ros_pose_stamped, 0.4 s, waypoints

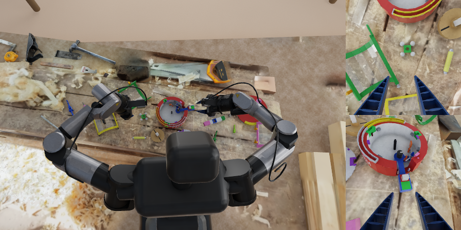R 413 -143 52, 14 72 -68, 98 -3 17, 40. L 383 230 122, 12 -23 -97, -99 -12 -10, 44. Camera -14 33 1271, 30 -2 -95, -5 -100 1
right_pose: {position: {x: 0.4133, y: -0.1434, z: 0.0521}, orientation: {x: -0.634, y: -0.664, z: -0.335, w: 0.214}}
right_gripper: {position: 0.0397}
left_pose: {position: {x: 0.3828, y: 0.2302, z: 0.1218}, orientation: {x: 0.738, y: -0.661, z: 0.124, w: 0.044}}
left_gripper: {position: 0.0443}

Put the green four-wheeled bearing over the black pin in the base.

right_gripper: {position: 0.0404}
left_pose: {position: {x: 0.3813, y: 0.1925, z: 0.0623}, orientation: {x: 0.745, y: -0.654, z: 0.098, w: 0.086}}
left_gripper: {position: 0.0448}
